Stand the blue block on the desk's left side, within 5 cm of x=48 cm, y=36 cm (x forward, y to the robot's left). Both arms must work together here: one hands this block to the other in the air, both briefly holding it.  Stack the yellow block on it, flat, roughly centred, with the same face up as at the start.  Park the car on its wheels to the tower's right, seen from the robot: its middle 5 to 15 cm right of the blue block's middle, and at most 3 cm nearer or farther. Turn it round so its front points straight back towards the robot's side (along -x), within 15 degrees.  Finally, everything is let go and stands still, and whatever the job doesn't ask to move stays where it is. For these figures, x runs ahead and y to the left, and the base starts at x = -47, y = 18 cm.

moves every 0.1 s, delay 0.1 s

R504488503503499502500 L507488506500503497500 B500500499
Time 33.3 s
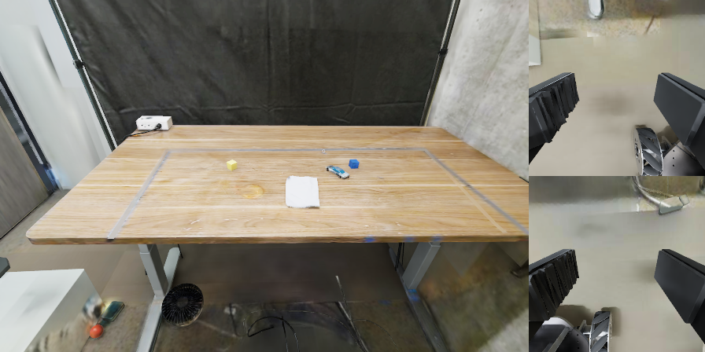C533 R598724295499595530600502497072e603627204 L388727282502594534600499497072e381622194 E500533

R507476507506498503500 L513476514500506495500
R513464509508498504500 L518465522500508493500
R515456510510498506500 L523459525500510491500e465498519
R517454511511497506500 L524455527501511490500e464498523
R518454510511497506500 L524455527501512490500
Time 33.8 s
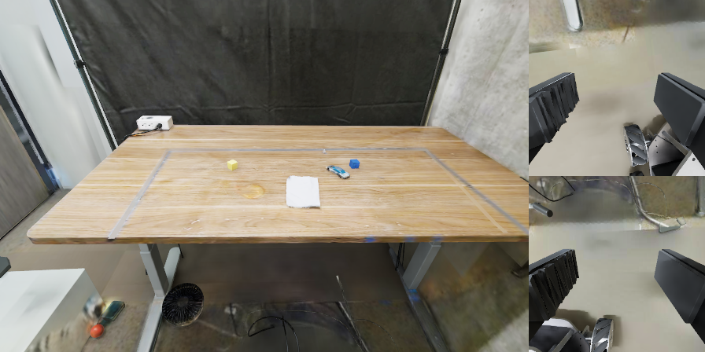C533 R603705300488589545599512503072e613623197 L399709291521593531597484482072e371621201 E500533

R518454511511497506500 L523455527500511491500
R517454510511497506500 L524455528500511491500
R516453511510497506500 L524454528501511490500
R516453511510496505500 L524454528501511490500
R513452512509494504500 L524454527501511491500
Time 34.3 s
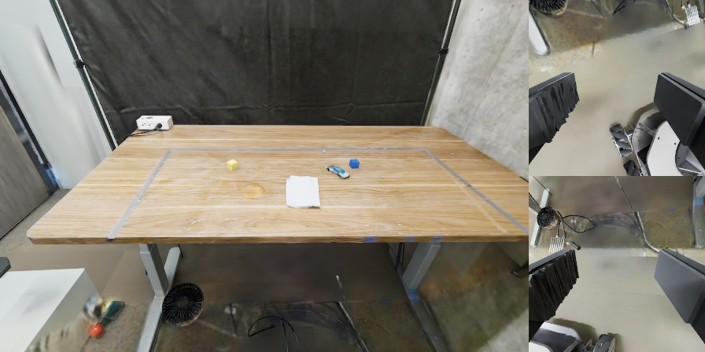C533 R611679306475576560597522513072e629614191 L413686303543587523587467463072e359621218 E500533

R512453511508493503500 L524453527502511492500
R509451513507490501500 L523451526502511493500
R505451513505488499500 L523450524502512494500
R501451514503486497500 L522449521504512497500
R499453514502484496500 L521449519505512499500
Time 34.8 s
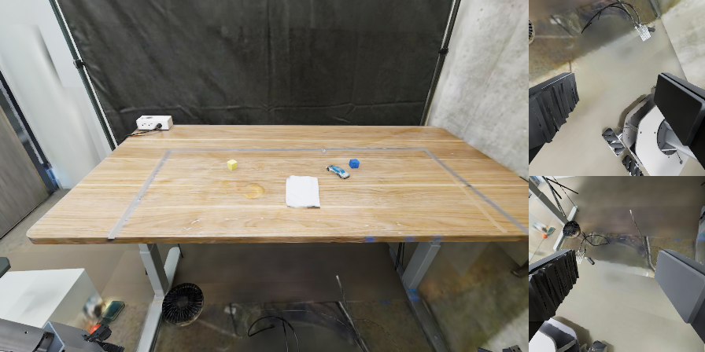C533 R614654312461569561592522534072e645606196 L426661314557581514572459444072e357620242 E500533

R497454515502483495500 L521448516506513501500
R496456515502483494500 L520446515506514503500
R495457514502484494500 L520446513507514504500
R495457514501484494500 L519445513508513504500
R495457514501484494500 L519445512508513505500
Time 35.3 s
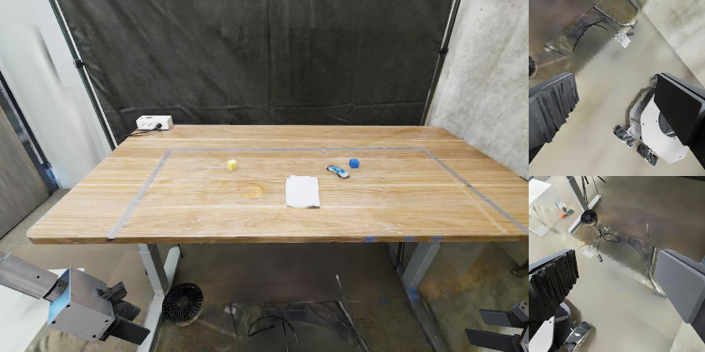C533 R611631318451573548578513561072e662595215 L437635320555583507557468424072e361612268 E500533

R495456515501483494500 L520445512508514505500
R495457514501483494500 L520444512508514505500
R495456514502484494500 L519444512508513505500
R495456514502484494500 L520444511508513504500
R495456514501484495500 L520445510508514504500
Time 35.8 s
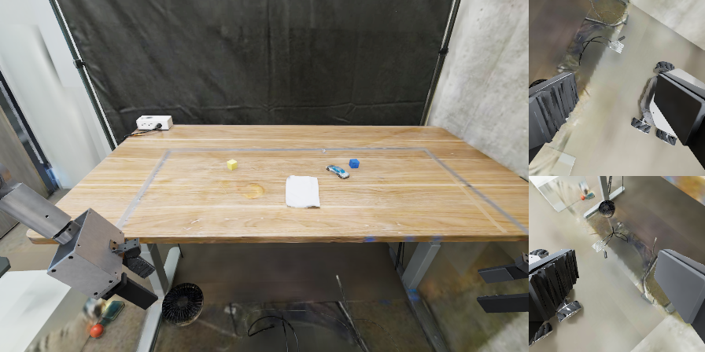C533 R608609324446578532557505582072e672576239 L447607324549587505538484409072e374596293 E500533

R496457514501484495500 L520445510508514505500
R496458513501484494500 L519444510508513505500
R497466510501487495500 L516452509507511503500
R498474508501490496500 L513461507505509503500
R498481506500493497500 L509472504503507503500
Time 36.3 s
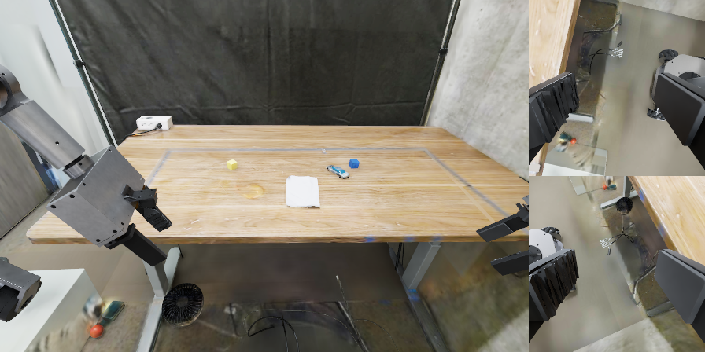C533 R606590330446582519534501594072e674550254 L456583328542590505518497402072e389576307 E500533

R498484505500494497500 L507477504503505501500
R500491504500497499500 L503488502502502500500
R500497502 L501495501
hold
hold
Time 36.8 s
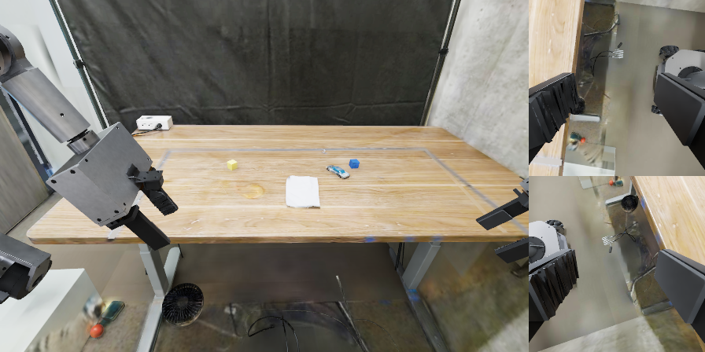C533 R605586331447584516529501596072e673542258 L458578329542591505513500401072e393569311 E500533

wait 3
B505501500
B510501500
B515501500
B518501501
B519502501
B519502501
B519502500
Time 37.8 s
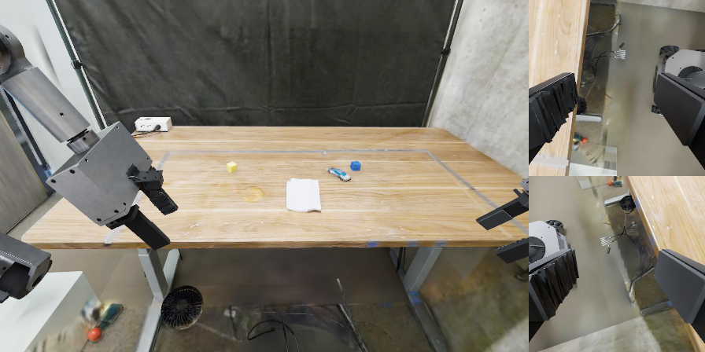C533 R607586333447584516529501596072e675542260 L460578331542591506514500401072e396569312 E500533

B519502500
B519502501
B519502501
B519502501
B519502501
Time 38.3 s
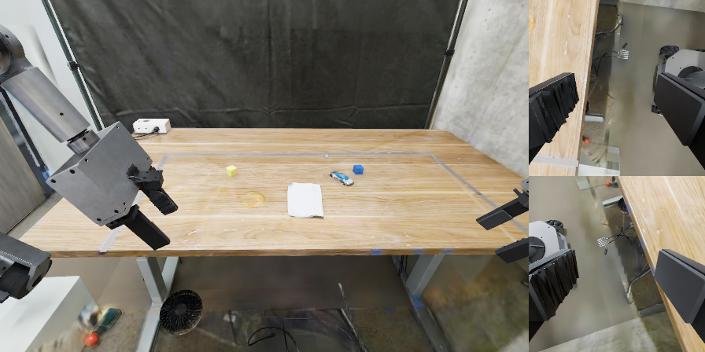C533 R606588333447584515529501596072e674543259 L459579330542591506514500401072e395571311 E500533

B519502500
B519502500
B519502501
B519501501
B519501501
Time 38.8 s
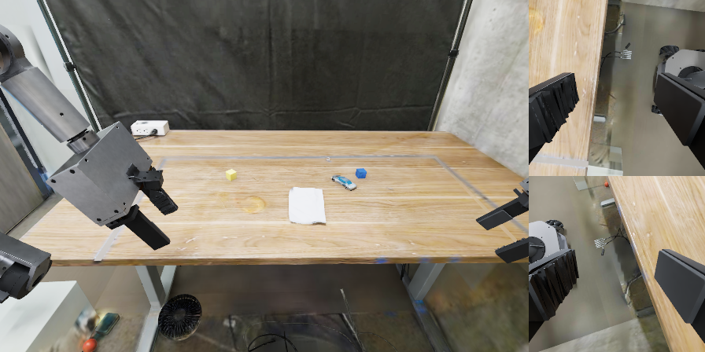C533 R608589336447584515529501596072e676545262 L460580333542591506514500401072e396572313 E500533

B519501501
B519502500
B519502500
B519502501
B519502501
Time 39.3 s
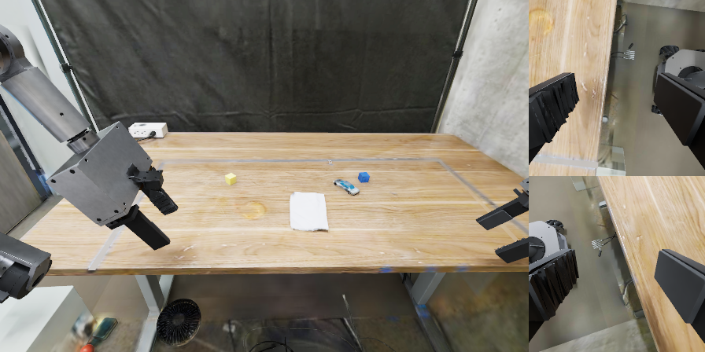C532 R606585334447584515528501596072e675540260 L459576330542591506514500401072e395568310 E500533

B519502501
B519502501
B519502501
B519502501
B519502501
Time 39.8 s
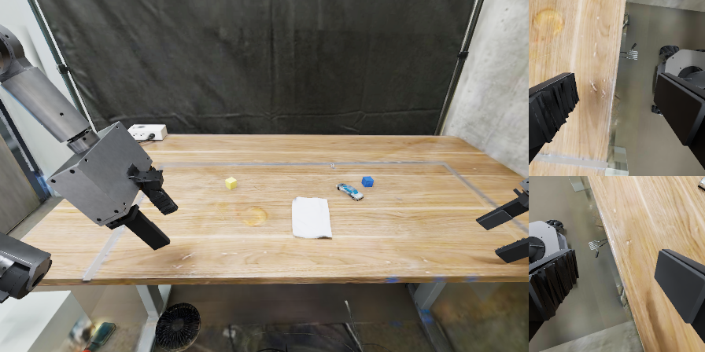C533 R609584336447584516529501596072e676540262 L461576334542591506513500401072e397567315 E500533

B519502501
B519502501
B519502501
B519502501
B519502501
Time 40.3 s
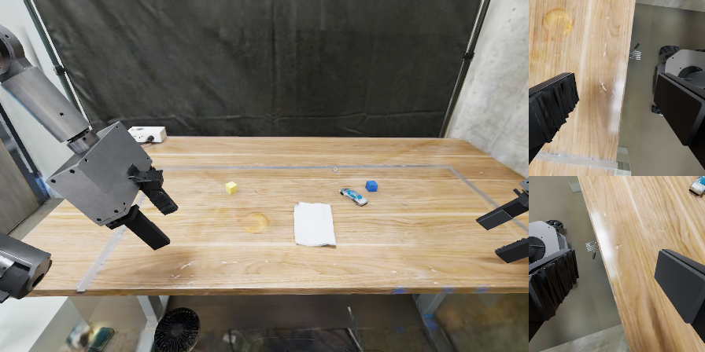C533 R606588332447584516529501596072e674543258 L459579330542591506514500401072e395571311 E500533

B519502500
B519502501
B519501501
B519501501
B519501501
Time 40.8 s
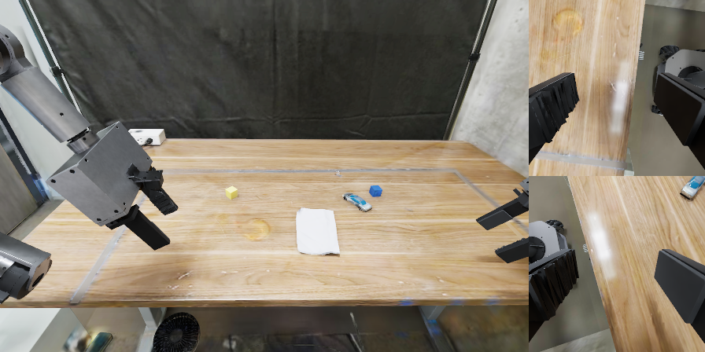C533 R611588336447584514527501596072e681544263 L464580331542591506516500401072e400571310 E500533

B519502501
B519502501
B519502501
B519502501
B519502501
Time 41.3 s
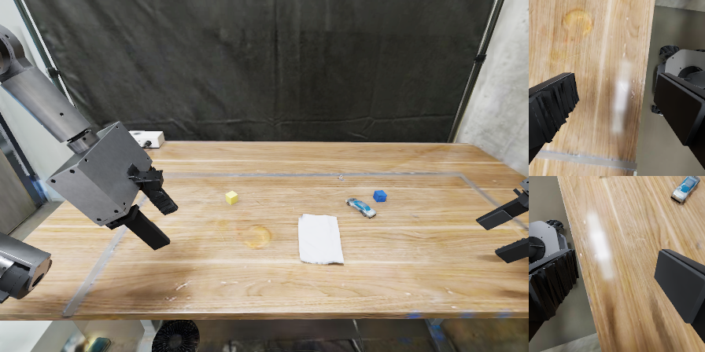C533 R606584333447584515528501596072e674540260 L459576330542591506514500401072e395567310 E500533

B519502500
B519502500
B519502501
B519502501
B519502501
